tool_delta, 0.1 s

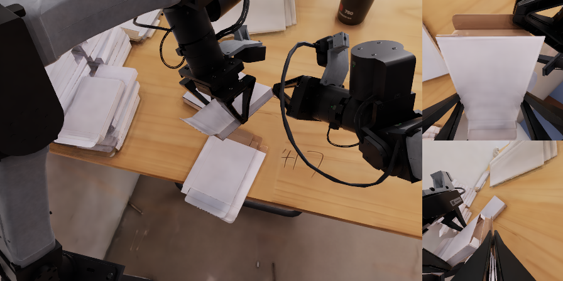R 82 447 334, -61 43 66, 73 62 27, 5. L -18 445 297, 27 91 -33, 62 -42 -66, 87. Camera 558, -9 88 46, 100 10 0

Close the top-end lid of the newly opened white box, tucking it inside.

R505493495501502495499 L500500500500500500497
